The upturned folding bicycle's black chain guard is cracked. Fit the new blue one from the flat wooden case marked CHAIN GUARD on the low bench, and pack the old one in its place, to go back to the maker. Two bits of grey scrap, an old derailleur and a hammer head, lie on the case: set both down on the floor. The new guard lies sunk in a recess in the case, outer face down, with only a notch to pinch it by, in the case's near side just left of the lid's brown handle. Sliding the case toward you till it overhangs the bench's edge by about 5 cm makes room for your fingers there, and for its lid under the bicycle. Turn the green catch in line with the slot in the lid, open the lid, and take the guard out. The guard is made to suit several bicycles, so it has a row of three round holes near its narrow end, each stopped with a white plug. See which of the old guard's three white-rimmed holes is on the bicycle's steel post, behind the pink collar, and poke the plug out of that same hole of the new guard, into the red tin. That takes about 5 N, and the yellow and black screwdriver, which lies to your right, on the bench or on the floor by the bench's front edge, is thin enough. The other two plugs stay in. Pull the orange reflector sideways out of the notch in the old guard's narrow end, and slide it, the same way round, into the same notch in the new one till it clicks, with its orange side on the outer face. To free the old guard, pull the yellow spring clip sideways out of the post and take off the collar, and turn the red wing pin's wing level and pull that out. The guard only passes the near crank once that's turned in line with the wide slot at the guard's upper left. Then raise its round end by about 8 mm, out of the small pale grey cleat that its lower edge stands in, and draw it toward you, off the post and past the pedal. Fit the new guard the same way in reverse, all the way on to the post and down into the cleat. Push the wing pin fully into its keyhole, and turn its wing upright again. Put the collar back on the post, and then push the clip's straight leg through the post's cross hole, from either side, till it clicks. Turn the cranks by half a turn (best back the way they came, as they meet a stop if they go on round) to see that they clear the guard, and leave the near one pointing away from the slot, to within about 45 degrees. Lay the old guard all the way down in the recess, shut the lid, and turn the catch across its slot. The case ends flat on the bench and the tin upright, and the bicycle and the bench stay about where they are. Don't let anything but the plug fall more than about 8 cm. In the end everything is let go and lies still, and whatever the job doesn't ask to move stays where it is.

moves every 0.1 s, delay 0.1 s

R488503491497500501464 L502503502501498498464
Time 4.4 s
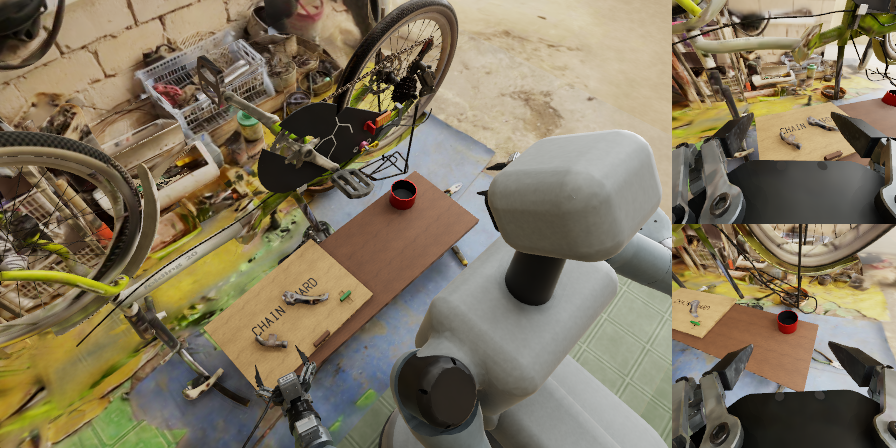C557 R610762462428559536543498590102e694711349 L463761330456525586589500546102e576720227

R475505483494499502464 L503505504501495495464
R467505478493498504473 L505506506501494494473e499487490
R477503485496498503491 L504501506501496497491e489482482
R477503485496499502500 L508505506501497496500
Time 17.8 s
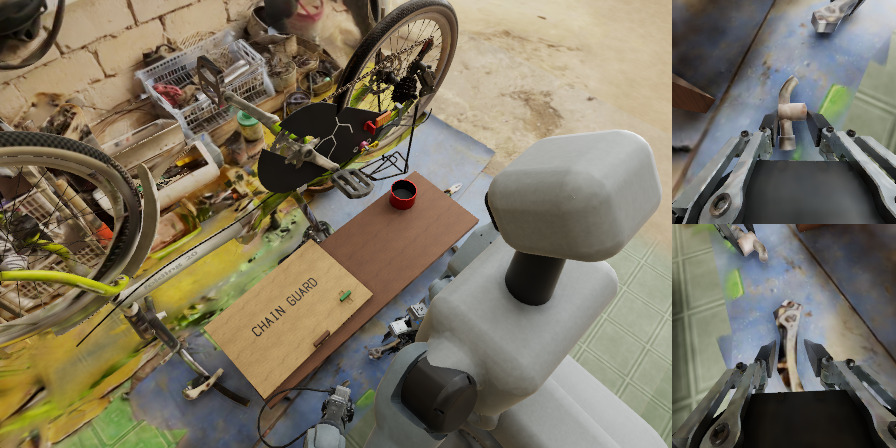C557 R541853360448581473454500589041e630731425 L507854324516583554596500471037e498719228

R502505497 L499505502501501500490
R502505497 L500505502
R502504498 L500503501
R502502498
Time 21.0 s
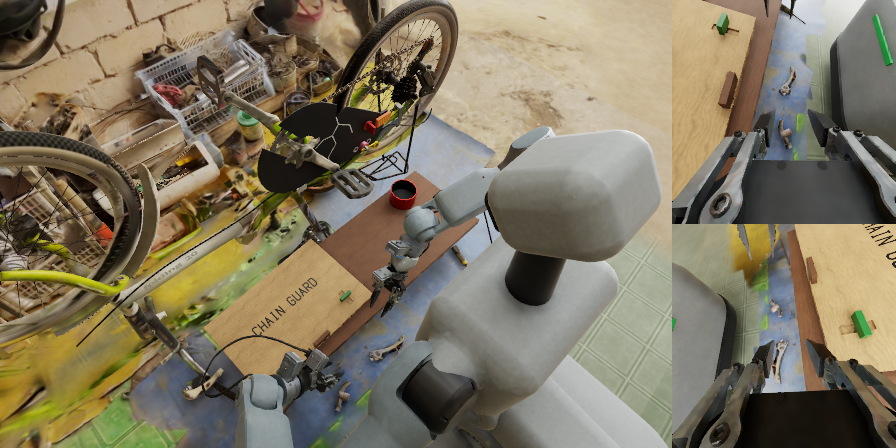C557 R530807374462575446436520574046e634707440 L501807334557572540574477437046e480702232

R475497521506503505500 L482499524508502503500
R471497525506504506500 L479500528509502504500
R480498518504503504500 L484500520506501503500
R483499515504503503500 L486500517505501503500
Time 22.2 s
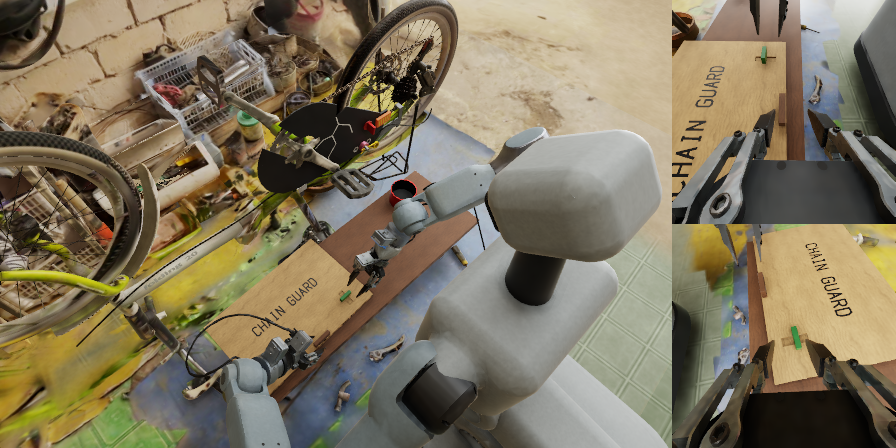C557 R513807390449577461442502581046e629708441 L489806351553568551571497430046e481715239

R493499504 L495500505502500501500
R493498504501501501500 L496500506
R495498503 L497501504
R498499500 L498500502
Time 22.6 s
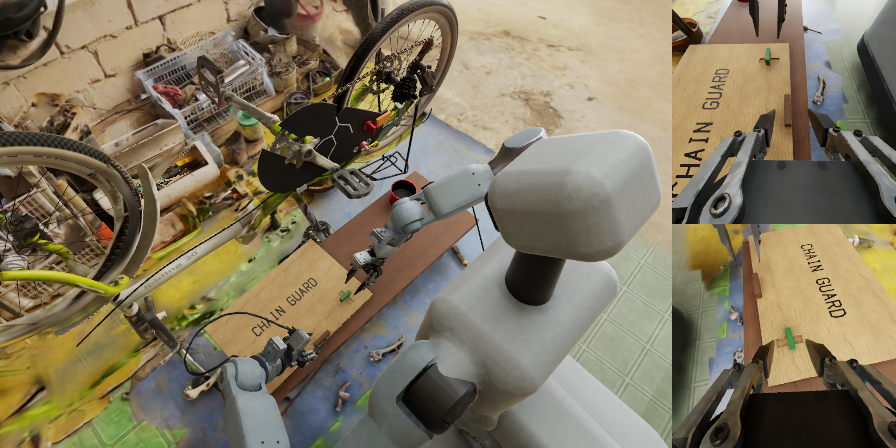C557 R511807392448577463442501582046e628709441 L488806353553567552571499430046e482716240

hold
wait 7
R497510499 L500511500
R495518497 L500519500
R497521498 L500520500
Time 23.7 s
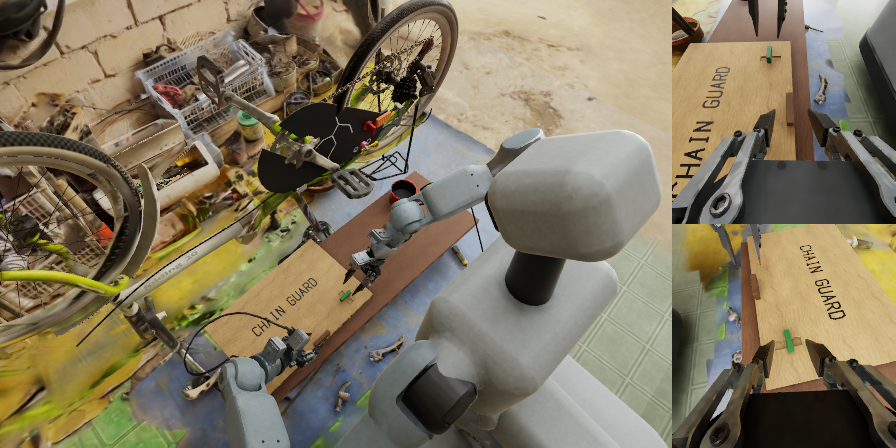C557 R509808391447576463442500582046e627710440 L487809353552567552571499429046e482718240

R499516498 L502514504
R498511498 L504509506
R497508498 L505506507
R498507499 L503505506
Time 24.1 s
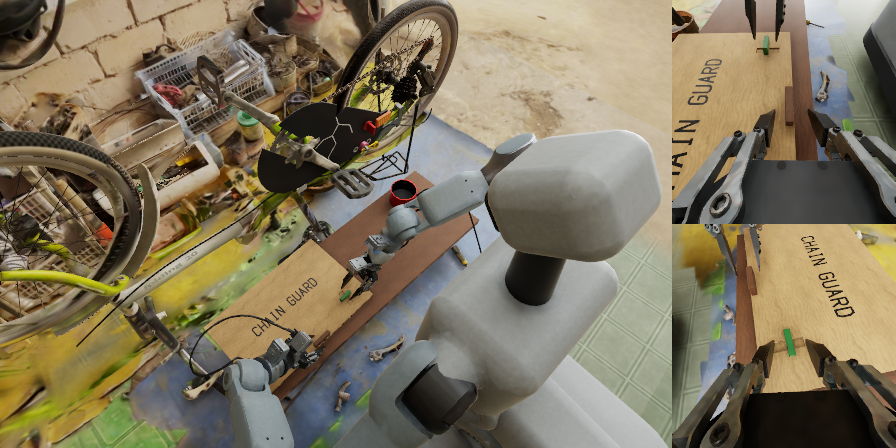C557 R508813390448577463443501582046e624713439 L489814354553567552571499429046e483721243

R499507499 L503505505
R499506498 L503504504
R499506498 L503504504
R499505499 L503504505
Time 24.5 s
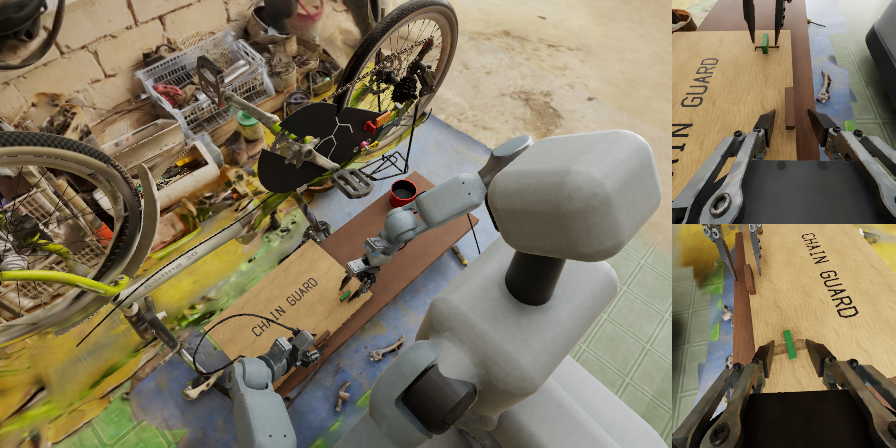C557 R506815389448577463443501582046e623714439 L490816356553567552571499430046e484723244

R499505500 L503503504
R500503500500499500460 L501501502501500500460
R501502500500499500460 L500500502501500500460
R502502500500500500465e503503498 L500501501500500500465
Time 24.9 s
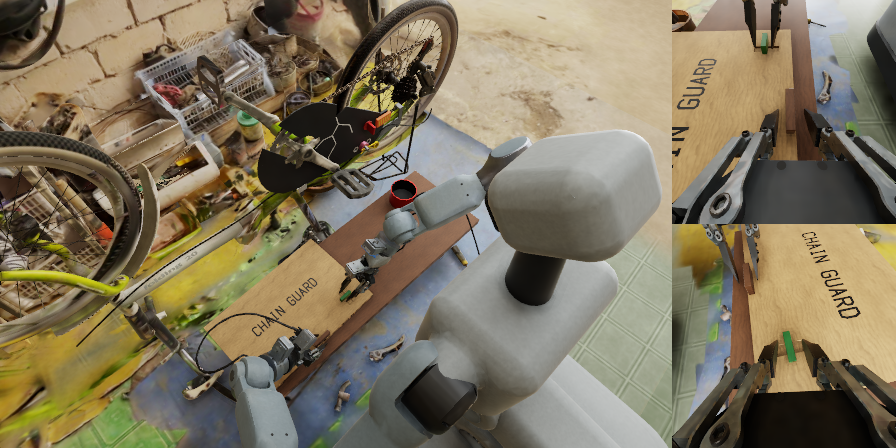C557 R506816389448577462442501582025e622715438 L491817356553567552571499429026e484724244

R501501501501500500484e503503498 L500500501500500500484
R501501501501500500491 L501500500500500500489
R501501501500500500491 L501500500500500500489
R500501501500500500491 L501500500500500500489
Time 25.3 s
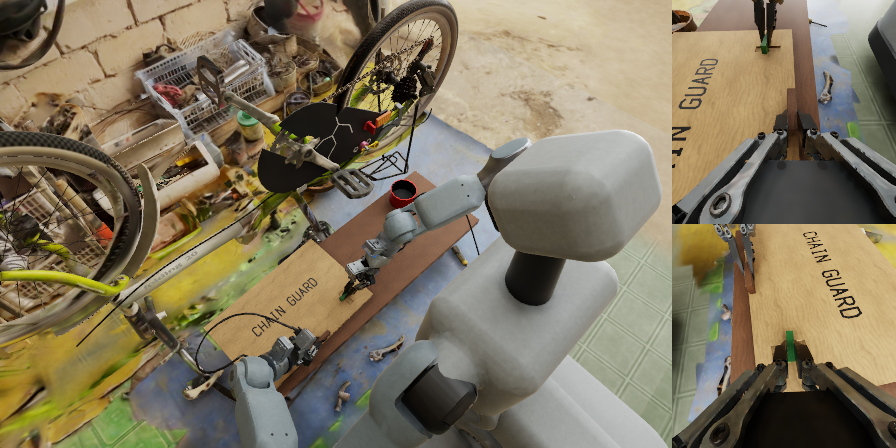C557 R506816388448577462442500581010e623716438 L490817357552567553571500430012e484724244

R500501502500508500491
R500501502500516500491
R500501501500520500491
R500501501501520500491
R501501501501519500491
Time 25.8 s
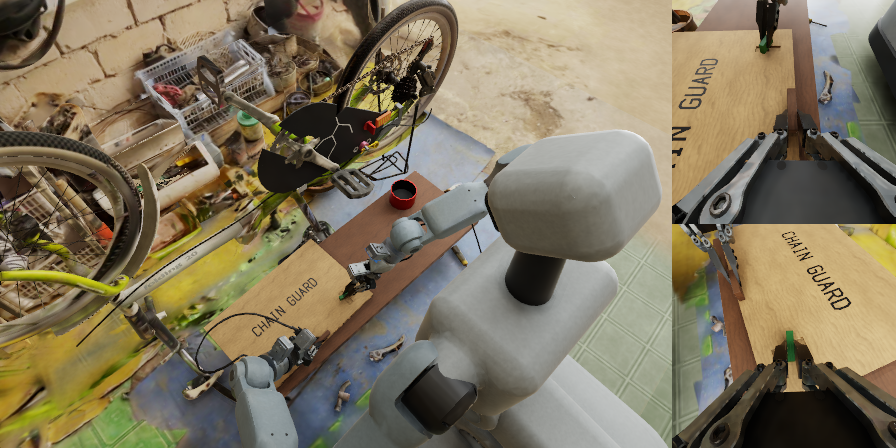C557 R506816389441577475461501592010e628719435 L490817357552567553571500430012e484724244

R501501501500519500491
R501501501500519500491
R501501500500519500491
R501501500500519500491
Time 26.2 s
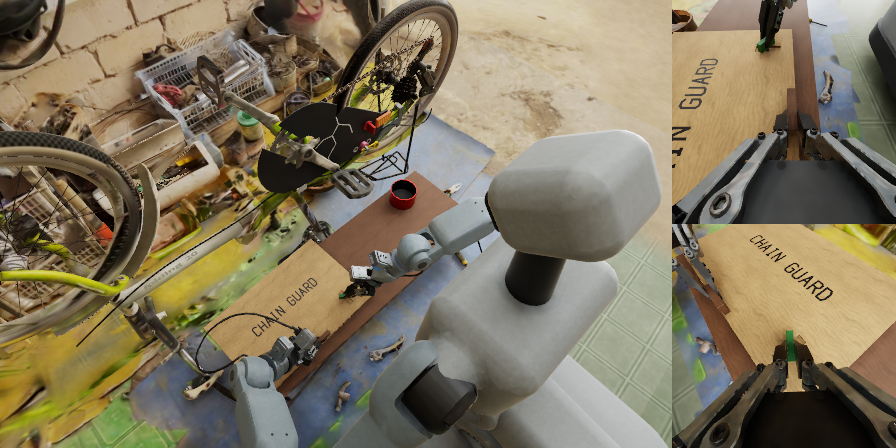C557 R506816390436576492488500599010e632727429 L490817357552567553571500430012e484724244

R501501500500519500491e500518484
R501501500500519500491e497518484
R501501500500518500491
R501501500499519500491
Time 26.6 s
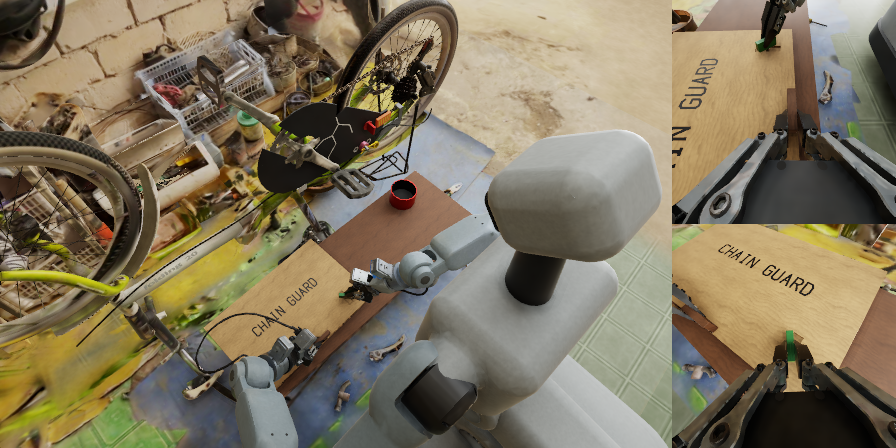C557 R505816390436576511516500599010e632735422 L490817357552567553571500430012e484724244

R501501500499519500491
R501501500499519500491
R501501500499519500491
R501501499499519500491
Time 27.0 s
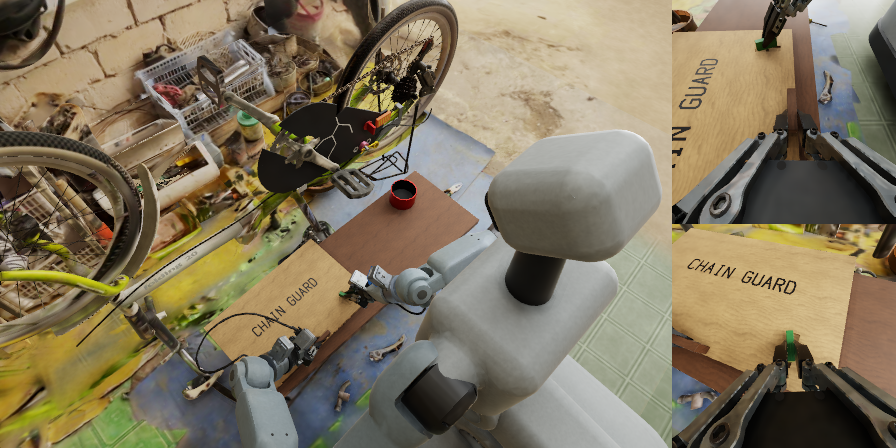C557 R506816391441576527542500591010e629744411 L490817357552567553571500430012e484724244

R501501499500520500491
R500501499500520500491
R500501499499519500491
R500501499499510500491e495512474
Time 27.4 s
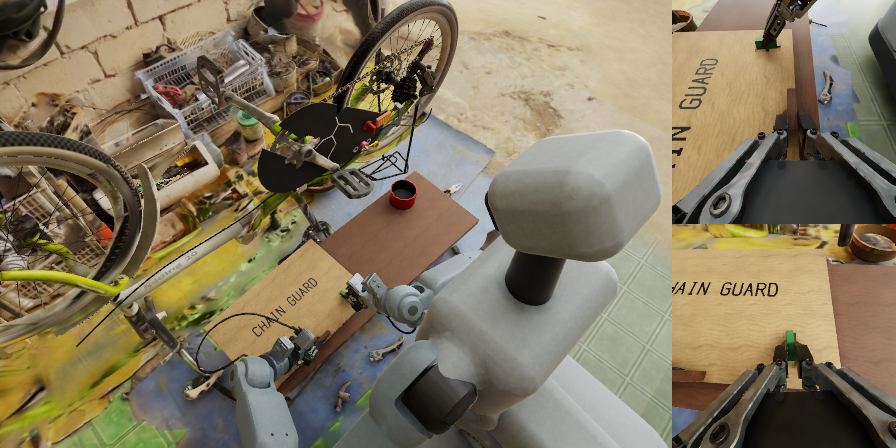C557 R506816391452576543566500575010e624751400 L491817357552567553571500430012e484724244

Re502506485
R499501498
hold
hold
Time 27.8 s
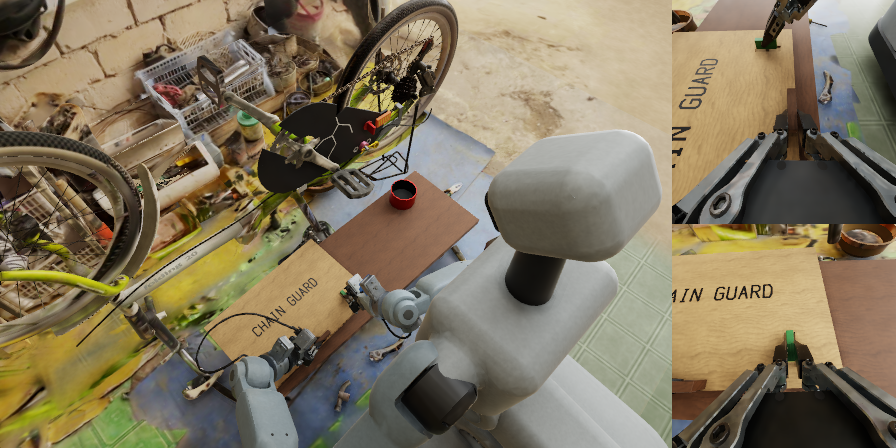C557 R506816391454576545570500571010e623754394 L491817357552567553571500430012e484724244

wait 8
R499501498499500500525
R499501498499500500525
R499500499500500500521
R500500500500500500506
hold
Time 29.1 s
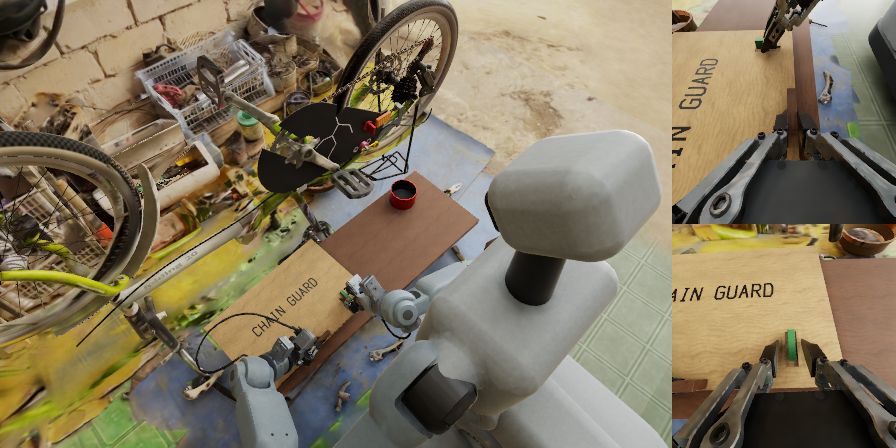C557 R506816391454577545570500571033e623754394 L491817357552567553571500430012e484724244

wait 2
R504485498501498501500
R508471495502496503500
R509465494502496504500
R510474495504492505500e530494502 L512500492500501500490
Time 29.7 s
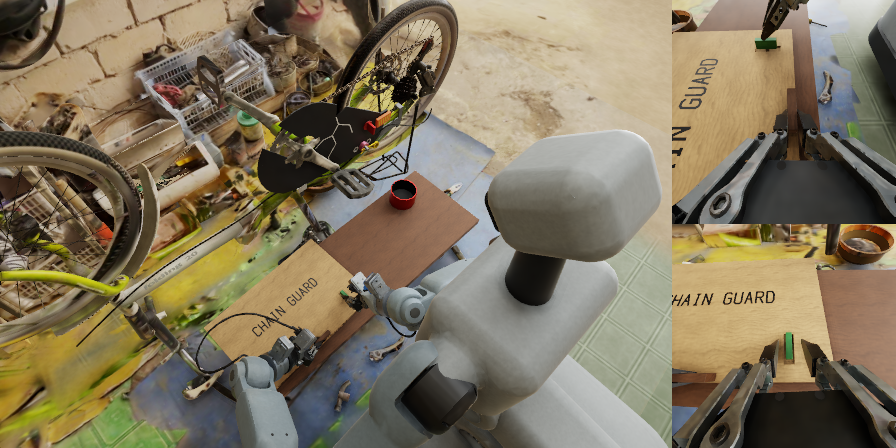C557 R508809390451575545568500573033e627753396 L491817357552567553571500430012e484724244

R510481498506487508500e539488508 L525500483
R512493499503491505500 L524500484500502500490
R511494500504491506500 L526500483
R508491499506487509500 L528499481500502500490
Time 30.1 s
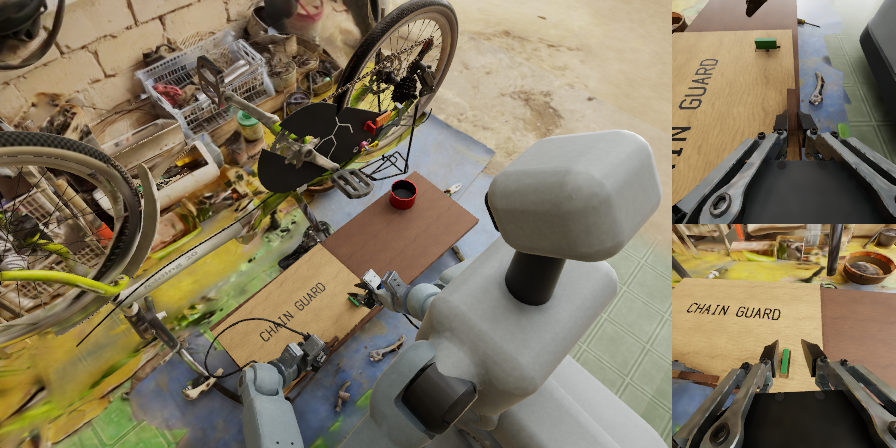C557 R511803390439567542557501582033e638749399 L497817352553567552570500429012e486721240

R511497501505490505500 L525499483
R508495501505490505500 L525500484500503500490
R507491501506487508500 L528499482
R510496504505491506500 L525499484
